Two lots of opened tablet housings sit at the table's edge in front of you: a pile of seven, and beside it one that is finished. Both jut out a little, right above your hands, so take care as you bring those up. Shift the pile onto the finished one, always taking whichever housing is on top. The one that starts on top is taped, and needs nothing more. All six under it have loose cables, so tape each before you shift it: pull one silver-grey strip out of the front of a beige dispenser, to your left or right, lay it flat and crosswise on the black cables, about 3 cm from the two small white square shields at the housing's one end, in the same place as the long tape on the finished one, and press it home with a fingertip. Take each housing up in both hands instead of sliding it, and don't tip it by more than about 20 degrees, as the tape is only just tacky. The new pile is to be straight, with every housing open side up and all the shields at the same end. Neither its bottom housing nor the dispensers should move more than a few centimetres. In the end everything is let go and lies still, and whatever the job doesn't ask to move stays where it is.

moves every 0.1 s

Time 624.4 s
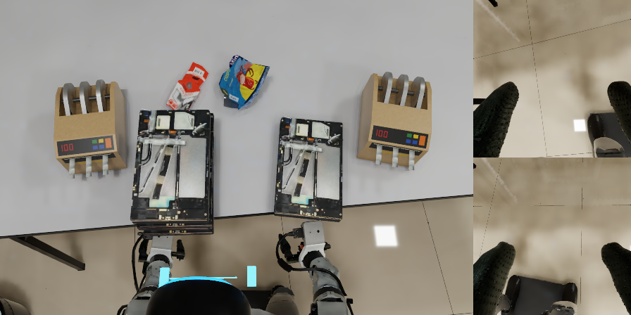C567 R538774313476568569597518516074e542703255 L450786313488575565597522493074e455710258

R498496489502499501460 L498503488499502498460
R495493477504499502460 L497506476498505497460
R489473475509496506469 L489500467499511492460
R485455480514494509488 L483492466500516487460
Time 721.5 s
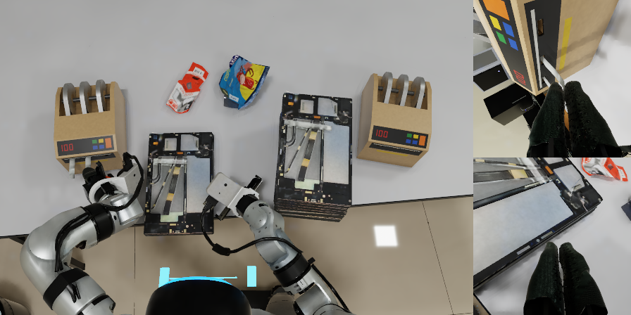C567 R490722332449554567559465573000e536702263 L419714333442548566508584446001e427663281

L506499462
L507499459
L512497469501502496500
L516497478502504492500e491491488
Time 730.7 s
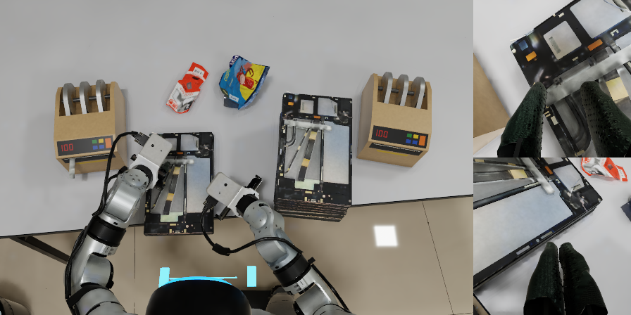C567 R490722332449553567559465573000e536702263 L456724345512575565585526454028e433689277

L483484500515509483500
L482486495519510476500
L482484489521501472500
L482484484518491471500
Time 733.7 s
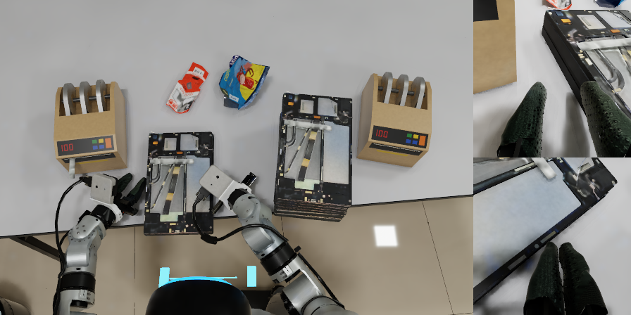C567 R488729336457562566563468571000e530700268 L443730337540537584592482464028e428699254

R479491494501494505500 L518500497500506497500
R479491495501494505500 L518499498500506497500
R480475495502493505500 L518482498501506497500
R481461494502493505500 L519466498501506497500
R491442495503493504500 L528447498502506496500
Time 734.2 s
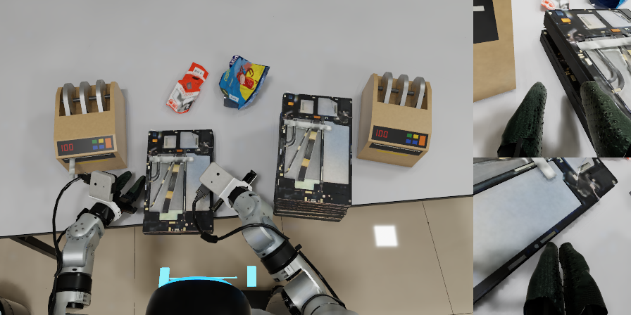C567 R489724336457562565563469571000e532699270 L444724337539538584592483465028e427698253

R500432495503493503500 L536436499502506496500
R515434495502495503500 L551437498501508495500
R525441495501496503500 L560442498500509495500
R534451496500496503500 L569452498501510495500
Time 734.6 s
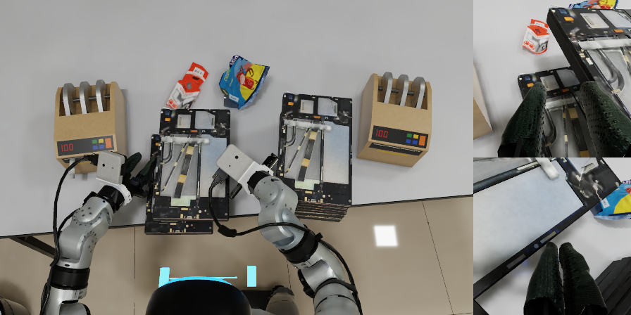C567 R498705337458562567563466570000e538694277 L453706339539537584592483464027e425695257

R537458498501496504500 L573459498500510496500
R540466498500496504500 L575469498500510497500
R542469500501496504500 L577475497499511498500
R545472501502496504500 L579481497499511499500
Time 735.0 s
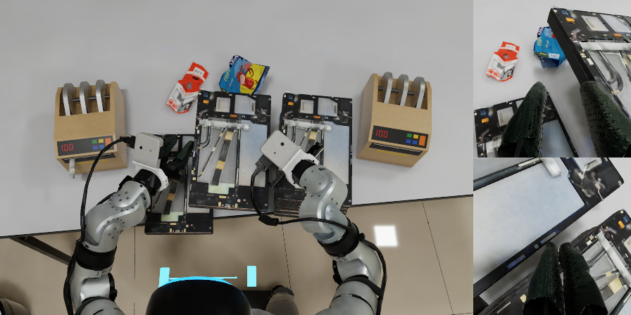C567 R521693338462561569566465567000e554687278 L476691343543534584590483461027e435695272

R546474503502496504500 L580483498500511499500
R548477504502496504500 L581488498499511499500
R549480505503495504500 L583490498500512499500
R550484505504496504500 L584493498500512500500
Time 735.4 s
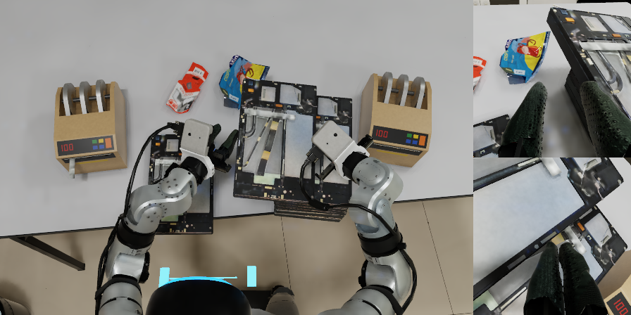C567 R543688340464561571568465564000e564683272 L499686346546533582589482458027e451693282

R551486506504496504500 L585495498501511500500
R545497506504496504500 L578506498501510500500
R540507506504496504500 L571514497502510500500
R521514504504495503500 L551518496503509500500
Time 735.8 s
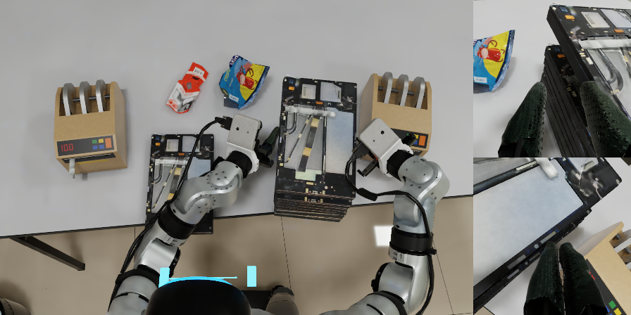C567 R563691343465559573570465562000e568681269 L518691349547535581588483456027e462691285

R509513503504496502500 L535515494504508499500
R494505501503496502500 L518504493504507499500
R488498500503497502500 L509496492503506499500
R488493500503497501500 L510491491503506499500
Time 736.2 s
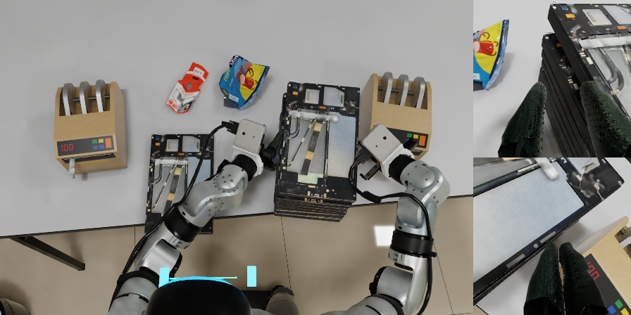C567 R564695343464558573570465562000e567683267 L519696350547535581588485455027e463692284

R492493500502498501500 L514490490502506498500
R495493500 L517490490502507498500
R496494500 L517490490502507498500
R496494500502497501500 L518490490502507498500
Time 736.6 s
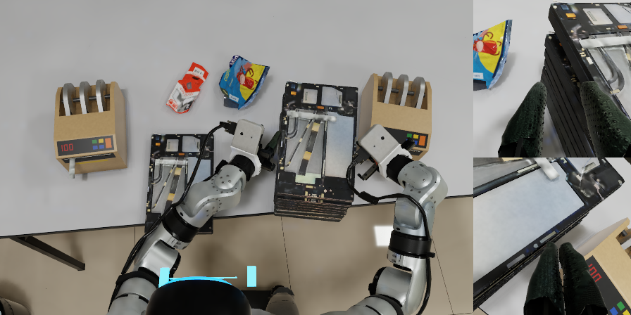C567 R563695343464558573570464562000e567683267 L518696350547535581588485455027e462693284

R496494501502497501500 L518491490502507498500
R496495500502497501500 L517491491502507498500
R495496500 L514492492502506498500
R494496500501497501500 L513492493502505498500
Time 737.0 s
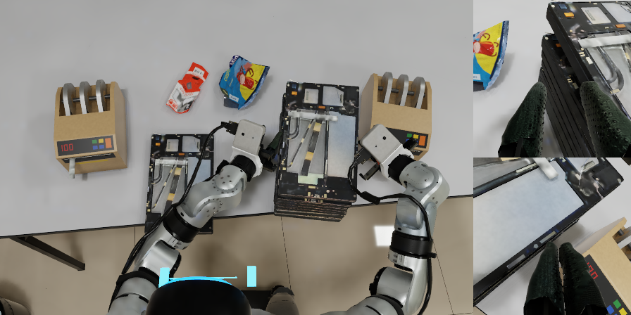C567 R563694343465558574570464562000e567683267 L519695349548534581588485454027e463692284

R493496500501497501500 L513492493502505498500
R493496500501497501500 L513493494501505498500
R493496500501497502500 L513493494501505498500
R493496500501497502500 L513493494501505498500
R493497500501497502500 L512493494501505498500
R493497500501497502500 L512493493501505498500
R493497500501497502500 L513493493501505498500
R493497500501497502500 L513493493501505498500
R493497500501497502500 L513494493501505498500
R493497500501497502500 L513494493501505498500
R494500501501497503500 L516495494501505499500
R495502503501497504500 L519496494501506500500
R495506503501497504500 L519499495502506500500
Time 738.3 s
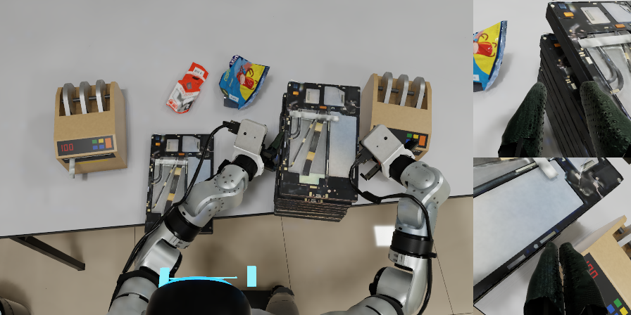C567 R564695343465557574571464561000e567683267 L520696350548535581588486454027e463692284

R494507503501497504500 L517502495502506499500
R493506502501497503500 L515503495501505499500
R493506500501497503500 L513504494500505499500
R493503499500498501500 L508504495500504499500
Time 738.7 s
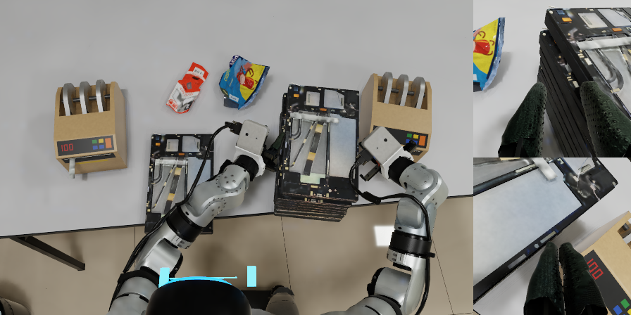C567 R565698344465557574571465561000e567684267 L520698350548535581588487453027e463692284

R494501499500499500500 L504503497500503499500
R496500498500500499500 L499503499
R499501498499500498500 L494504501500501499500
R502493497500500499500 L485503498500501504500
